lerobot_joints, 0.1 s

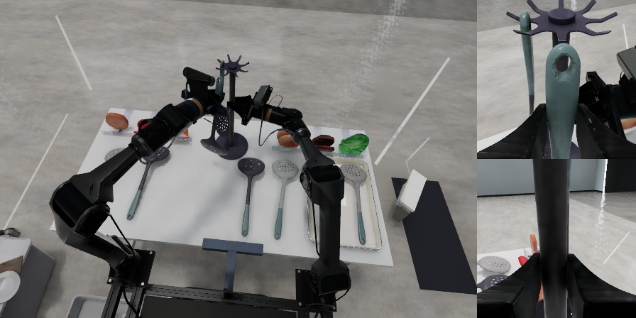R joints 17 134 -114 -82 -60 71, 514 35 265, 26 97 0, 97 -26 1, 19. L joints -33 89 -86 25 26 -26, 430 70 373, 86 -34 -38, -37 -93 -1, 22. Camera -133 -40 913, 54 4 -84, 11 -99 3
{"right_j1.pos": 17.3, "right_j2.pos": 134.3, "right_j3.pos": -114.5, "right_j4.pos": -81.7, "right_j5.pos": -60.2, "right_j6.pos": 71.3, "right_grip.pos": 19, "left_j1.pos": -33.3, "left_j2.pos": 88.8, "left_j3.pos": -86.3, "left_j4.pos": 24.6, "left_j5.pos": 25.8, "left_j6.pos": -26.3, "left_grip.pos": 22}

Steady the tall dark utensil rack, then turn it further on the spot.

{"right_j1.pos": 17.3, "right_j2.pos": 134.3, "right_j3.pos": -114.5, "right_j4.pos": -81.6, "right_j5.pos": -60.2, "right_j6.pos": 71.3, "right_grip.pos": 0, "left_j1.pos": -33.0, "left_j2.pos": 88.4, "left_j3.pos": -88.3, "left_j4.pos": 23.4, "left_j5.pos": 25.6, "left_j6.pos": -25.6, "left_grip.pos": 0}
